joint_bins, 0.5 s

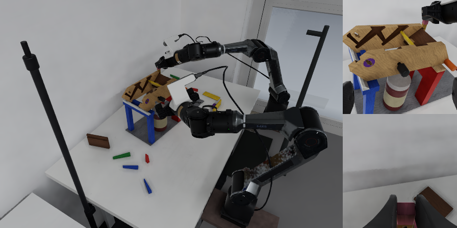R joints 39 118 -112 -53 53 69, 512 -58 258, 85 -14 -51, -17 -99 -2, 15. L joints 15 61 -43 -82 53 81, 309 201 294, 75 -59 -29, -55 -81 21, 88. Camera -27 787 775, 38 -68 -63, -87 -49 0

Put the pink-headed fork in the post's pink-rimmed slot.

128 127 131 127 126 128 0 128 128 128 128 128 128 254
